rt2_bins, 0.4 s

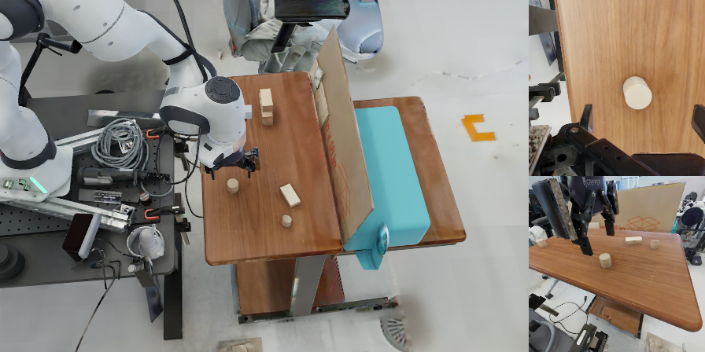R 501 -70 68, 0 0 -100, 100 -1 0, 88. Camera 550 -757 1226, 3 51 -86, 100 -5 0

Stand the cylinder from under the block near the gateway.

0 130 129 112 128 128 128 0
